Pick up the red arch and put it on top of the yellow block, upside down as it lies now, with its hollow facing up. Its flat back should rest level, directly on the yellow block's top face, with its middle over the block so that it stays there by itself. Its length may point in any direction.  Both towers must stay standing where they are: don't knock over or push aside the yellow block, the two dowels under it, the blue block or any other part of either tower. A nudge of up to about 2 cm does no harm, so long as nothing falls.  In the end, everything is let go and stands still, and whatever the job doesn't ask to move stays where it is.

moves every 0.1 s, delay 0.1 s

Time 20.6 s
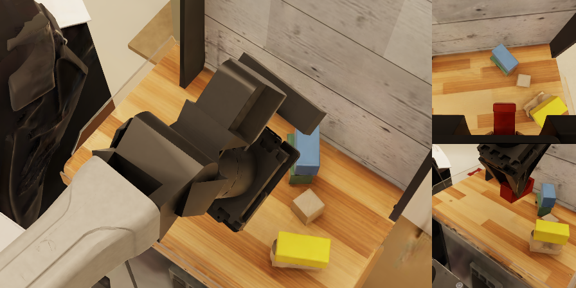C563 R505680320538584539570502428028

R521501466500517498490
R514503473500512498490
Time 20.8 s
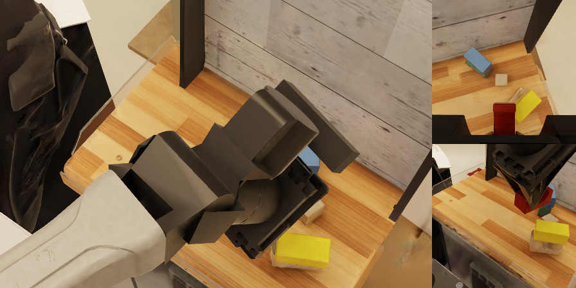C563 R511680313543584533559502419028

R507501485500507498490
R503500492501503498490
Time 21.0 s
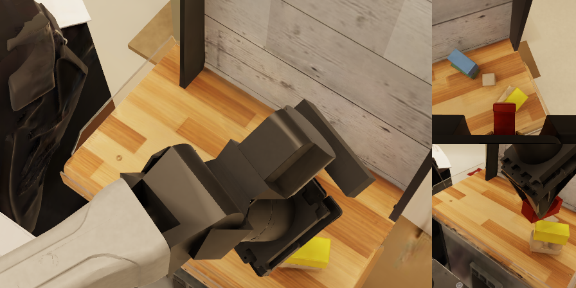C563 R513681310545584530554501416028

R500499496
R500499497
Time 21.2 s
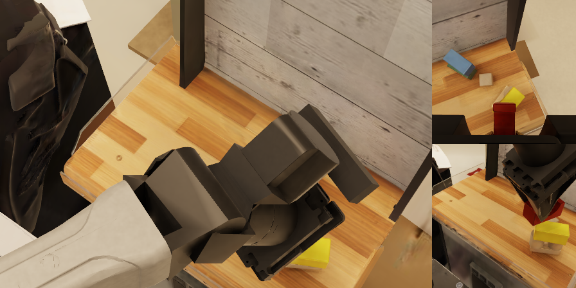C563 R514681309546584529553501415028

R499499497
R500498497
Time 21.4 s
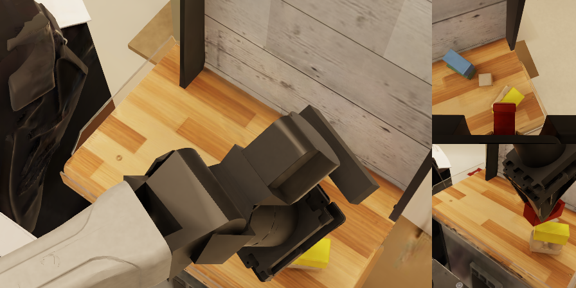C563 R514681309546584529553501415028

R500498498
hold
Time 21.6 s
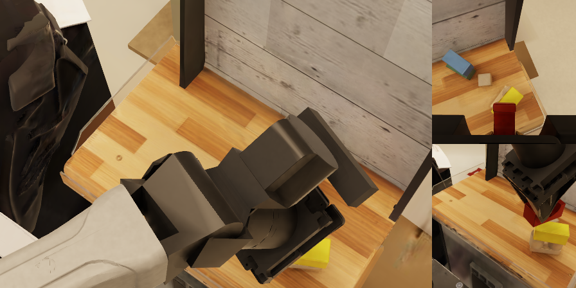C563 R514681308547583529552501415028

hold
hold
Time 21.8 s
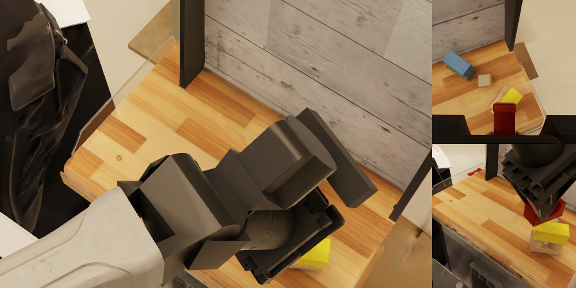C563 R514681308547583530552501415028

hold
R506502503
R511505505
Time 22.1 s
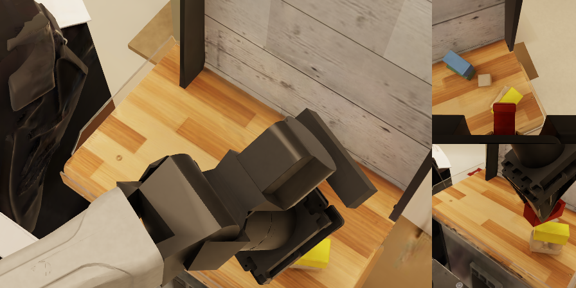C563 R514681308548583530552501415028

R514510507
R514514507
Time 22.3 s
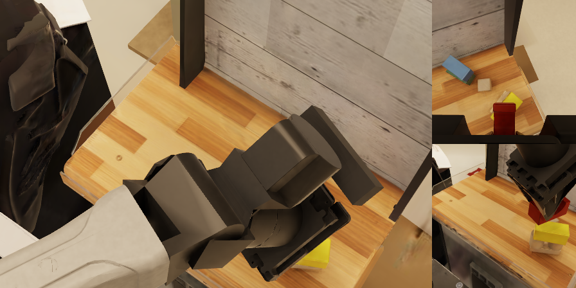C563 R516681310549582531552501415028

R510515505
R506515503
